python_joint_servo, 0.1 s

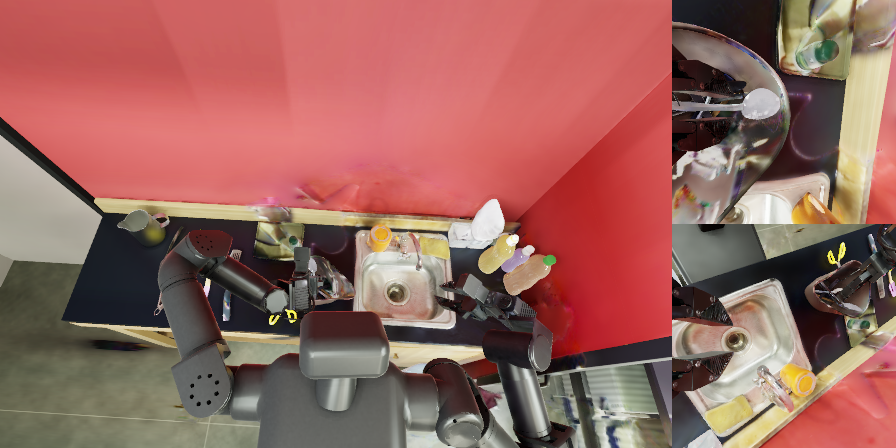R joints 35 -41 -42 -150 1 48 80, 299 -311 278, 37 44 -82, 88 -46 15, 30. L joints -98 32 -146 -128 133 -36 51, 382 95 91, 46 -9 -89, 2 -99 11, 24. Camera -5 8 1313, 45 1 -89, 6 -100 2
right.servo_j([0.615, -0.720, -0.737, -2.623, 0.026, 0.831, 1.392])
right.gripper.move(0.030)
left.servo_j([-1.705, 0.560, -2.547, -2.241, 2.316, -0.634, 0.889])
left.gripper.move(0.024)

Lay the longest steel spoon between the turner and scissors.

left.servo_j([-1.679, 0.543, -2.541, -2.195, 2.328, -0.624, 0.866])
left.gripper.move(0.025)
